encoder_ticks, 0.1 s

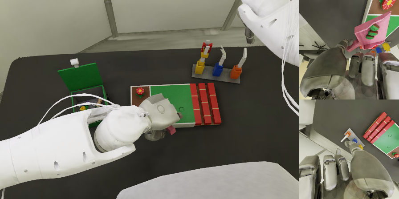R joints 105 -15 -27 38 -92 48 -8, 656 -269 228, -12 -46 -88, -97 24 1, 27, tips -49 -72 197, -46 -106 197, -28 -73 100, -8 -77 94, 10 -85 84. L joints 91 -46 -14 113 -110 12 -10, 399 10 143, 15 -14 -98, 74 -64 21, 19, tips -47 79 192, -46 106 190, -28 77 99, -7 79 94, 11 86 83. Camera 174 71 766, 45 -2 -89, -4 -100 0
3242,1872,1736,2476,1003,2590,1955,27,-49,-72,197,-46,-106,197,-28,-73,100,-8,-77,94,10,-85,84,3079,1520,1883,3335,793,2189,1930,19,-47,79,192,-46,106,190,-28,77,99,-7,79,94,11,86,83

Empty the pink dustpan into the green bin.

3242,1872,1736,2476,1003,2590,1955,30,-50,-72,197,-46,-106,197,-28,-73,100,-8,-77,94,10,-85,84,3080,1497,1882,3337,792,2185,1932,0,-48,78,193,-46,106,190,-28,77,99,-7,79,94,11,86,83
